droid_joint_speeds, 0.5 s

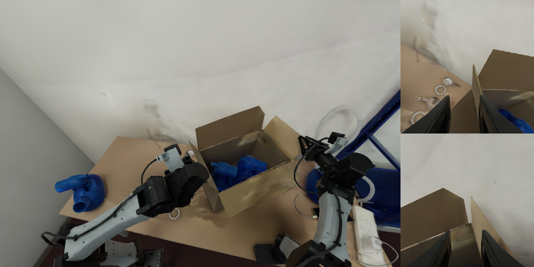R joints -42 64 56 12 -55 23, 333 -423 400, 97 22 4, 22 -91 -35, 34. L joints -66 83 97 -56 -62 -62, 266 76 407, 95 3 -32, 16 -90 40, 32. Camera -69 9 880, 69 0 -72, -4 -100 -3

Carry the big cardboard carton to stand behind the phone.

[-0.01, 0.02, 0.03, -0.01, -0.02, 0.00, 0.65, -0.03, 0.03, 0.04, -0.05, 0.00, -0.03, 0.67]
